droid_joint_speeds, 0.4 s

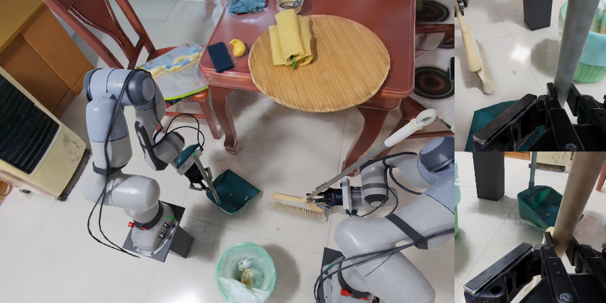R joints -37 69 21 -123 51 126 -2, 314 -207 226, -17 96 -24, 97 20 11, 19. L joints 9 36 -6 -151 -68 128 6, 208 225 310, -32 -79 -52, -93 38 0, 19. Camera -182 -162 1498, 43 27 -86, 30 -94 -15

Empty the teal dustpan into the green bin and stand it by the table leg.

[-0.01, 0.04, 0.07, 0.08, 0.14, 0.05, 0.02, 1.00, 0.00, 0.00, 0.00, 0.00, 0.00, 0.00, 0.00, 1.00]
